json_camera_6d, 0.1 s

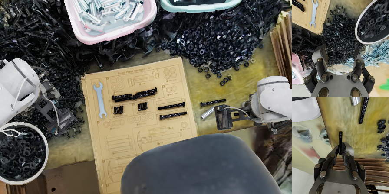R 311 46 1213, 1 17 99, -12 -98 17, 8. L -281 15 1088, 0 16 99, -74 67 -11, 79. Camera 1242, 0 -16 -99
{"right": {"position": [0.311, 0.046, 1.213], "rotation": [-0.992, 0.122, -0.014, -0.123, -0.978, 0.167], "gripper": 0.008}, "left": {"position": [-0.281, 0.015, 1.088], "rotation": [0.674, 0.729, -0.120, -0.739, 0.665, -0.109], "gripper": 0.079}}

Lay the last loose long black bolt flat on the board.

{"right": {"position": [0.310, 0.044, 1.211], "rotation": [-0.993, 0.119, -0.014, -0.120, -0.979, 0.164], "gripper": 0.000}, "left": {"position": [-0.281, 0.016, 1.088], "rotation": [0.673, 0.730, -0.119, -0.739, 0.664, -0.109], "gripper": 0.080}}
